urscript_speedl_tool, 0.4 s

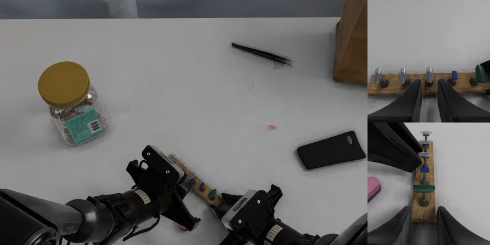R 25 867 303, -63 48 61, 70 0 72, 24. L -42 849 340, 53 66 54, 71 0 -71, 16. Camera 881, -5 87 48, 100 5 0

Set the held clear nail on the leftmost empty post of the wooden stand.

speedl(in_tool([0.000, 0.000, 0.000, 0.00, 0.00, 0.00]), a=5) # right
rq_move(202) # right
speedl(in_tool([0.002, 0.002, -0.029, 0.00, 0.00, 0.00]), a=5) # left
rq_move(214) # left
